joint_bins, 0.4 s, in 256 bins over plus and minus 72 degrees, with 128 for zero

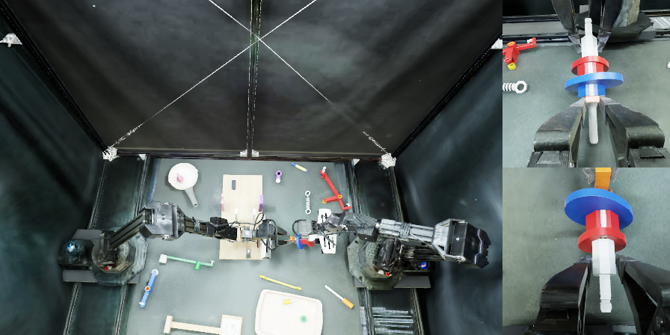R joints -23 -24 56 8 43 -27, 69 -245 78, 0 25 -97, 100 1 0, 22. L joints 9 41 13 13 -42 -8, 68 -157 54, -1 -98 -22, -100 1 0, 13. Camera -218 11 1249, 43 -1 -90, 2 -100 2

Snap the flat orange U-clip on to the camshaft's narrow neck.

128 127 128 128 128 127 0 128 128 128 128 128 128 0
